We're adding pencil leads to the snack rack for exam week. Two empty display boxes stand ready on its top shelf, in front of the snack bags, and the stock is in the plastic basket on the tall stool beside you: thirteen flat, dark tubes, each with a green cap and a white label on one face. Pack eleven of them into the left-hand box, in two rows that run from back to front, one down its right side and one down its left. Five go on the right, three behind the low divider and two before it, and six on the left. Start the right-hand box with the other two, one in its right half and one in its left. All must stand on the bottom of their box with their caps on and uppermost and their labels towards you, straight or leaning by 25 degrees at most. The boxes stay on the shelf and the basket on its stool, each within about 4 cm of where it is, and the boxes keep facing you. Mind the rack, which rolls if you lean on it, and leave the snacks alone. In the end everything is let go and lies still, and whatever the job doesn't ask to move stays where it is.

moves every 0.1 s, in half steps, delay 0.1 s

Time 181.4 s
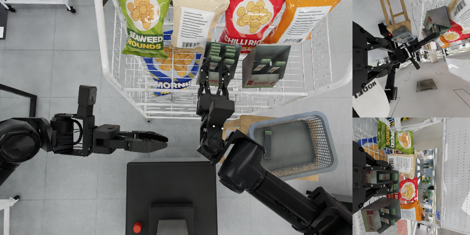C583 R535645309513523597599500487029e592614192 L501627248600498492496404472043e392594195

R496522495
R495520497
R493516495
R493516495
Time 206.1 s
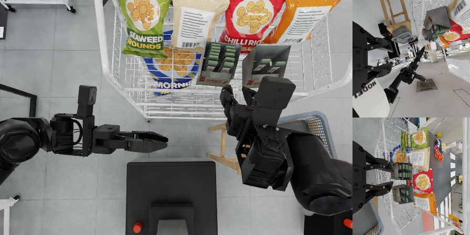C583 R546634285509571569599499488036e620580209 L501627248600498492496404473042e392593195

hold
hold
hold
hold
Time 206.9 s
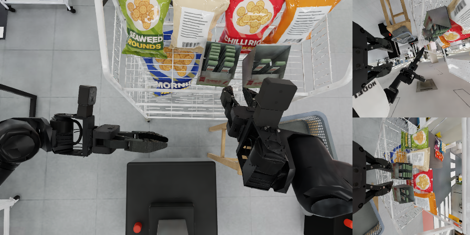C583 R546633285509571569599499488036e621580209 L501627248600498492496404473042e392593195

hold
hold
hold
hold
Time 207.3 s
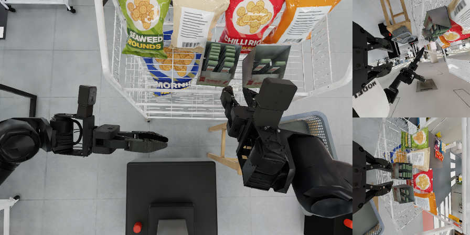C583 R546633285509571569599499488036e621580209 L501627248600498492496404473042e392593195

done
